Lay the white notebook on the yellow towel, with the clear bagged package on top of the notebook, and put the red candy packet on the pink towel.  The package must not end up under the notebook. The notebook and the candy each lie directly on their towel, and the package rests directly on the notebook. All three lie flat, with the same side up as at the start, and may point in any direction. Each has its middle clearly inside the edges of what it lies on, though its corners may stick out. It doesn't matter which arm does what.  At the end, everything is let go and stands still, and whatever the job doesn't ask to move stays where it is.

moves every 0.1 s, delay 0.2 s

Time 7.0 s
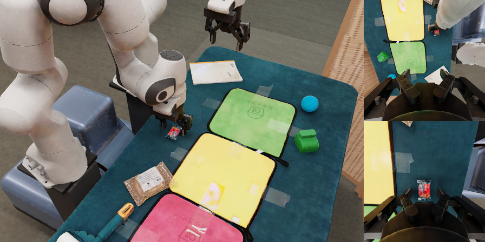C546 R492725449500600500410500543072e440570412 L535652478502600502414501552085e431568536

R501501498
R501501498
hold
hold
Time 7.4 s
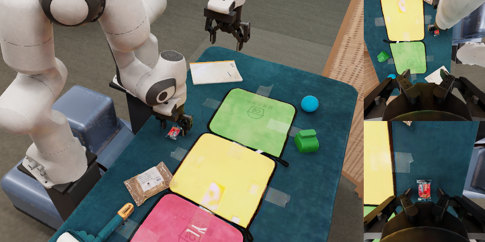C546 R492725449500600500410500543072e440570413 L535652478502600502414501552085e431568536

hold
hold
hold
R500500500500500500460
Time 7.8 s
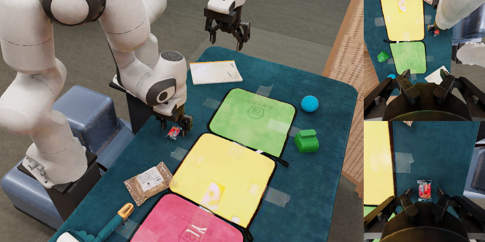C546 R492725449500600499410500543072e440570413 L535652478502600502414501552085e431568536

R500500500500500500460
R500500500500500500460
R500500500500500500460
R500500500500500500460
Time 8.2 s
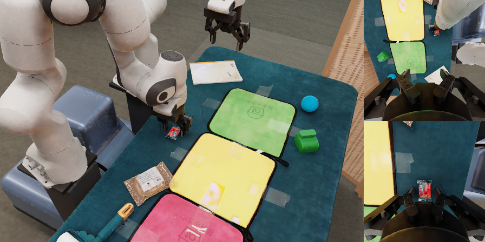C546 R492725449500600499410501543053e440570413 L535652478502600502414501552085e431568536

R499500500500500500461
R499500500500500500461
R499500500500500500461
hold
